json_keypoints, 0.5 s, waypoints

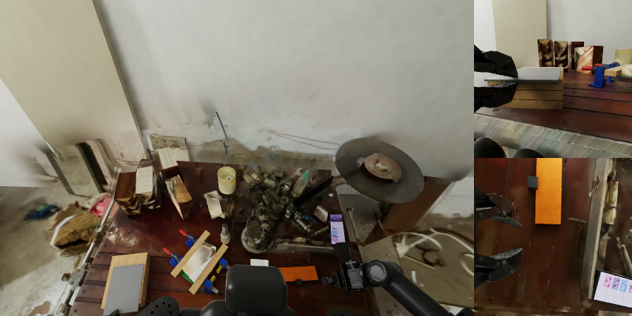R 261 -366 74, 20 3 -98, 14 -99 -1, 39. L 80 526 71, 95 19 -23, -23 -5 -97, 8. Camera -92 34 1226, 68 4 -74, 7 -100 1
{"right": {"points": [237.5, -370.4, 191.2, 257.1, -336.9, 73.8, 265.4, -395.8, 73.5]}, "left": {"points": [-34.5, 503.6, 98.8, 76.8, 525.6, 57.4, 83.2, 526.9, 84.5]}}

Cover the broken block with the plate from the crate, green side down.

{"right": {"points": [237.6, -370.4, 191.2, 257.1, -336.5, 73.8, 265.5, -395.9, 73.4]}, "left": {"points": [-31.6, 504.1, 125.7, 80.6, 526.3, 88.1, 85.2, 527.2, 107.5]}}
